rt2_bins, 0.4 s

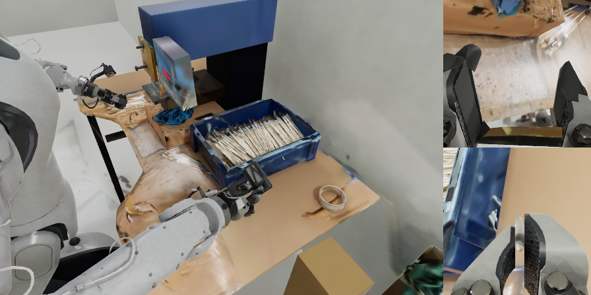R 509 -332 189, 89 31 -34, 13 -88 -46, 5. L 311 329 157, 79 -47 -40, -15 -78 61, 41. Camera 212 -709 751, 35 67 -66, 88 -47 0

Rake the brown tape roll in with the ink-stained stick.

0 147 124 127 111 126 119 255 129 144 128 136 126 134 166
